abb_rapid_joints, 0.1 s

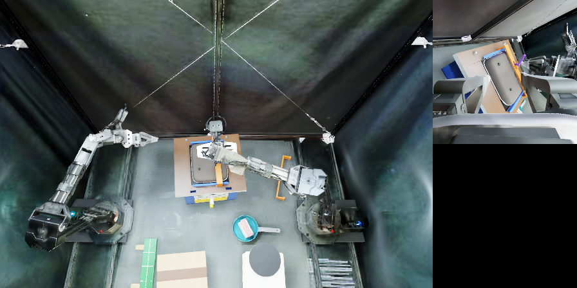R joints -18 25 -32 -28 85 68, 247 1 239, 50 4 -86, -9 100 -1, 0. L joints 79 -29 36 -66 60 24, 256 246 307, 29 -86 -41, -36 -50 79, 42. Camera -223 18 1238, 45 -2 -90, 0 -100 2
T_ROB_R: MoveAbsJ [-18.3,24.8,-32.0,-27.5,84.5,67.7], vmax, fine, tool0;
T_ROB_R: g_MoveTo 0.0;
T_ROB_L: MoveAbsJ [79.0,-28.8,36.2,-65.5,59.6,24.3], vmax, fine, tool0;
T_ROB_L: g_MoveTo 41.7;

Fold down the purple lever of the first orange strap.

T_ROB_R: MoveAbsJ [-20.2,25.2,-31.6,-28.0,82.5,67.6], vmax, fine, tool0;
T_ROB_L: g_MoveTo 41.9;
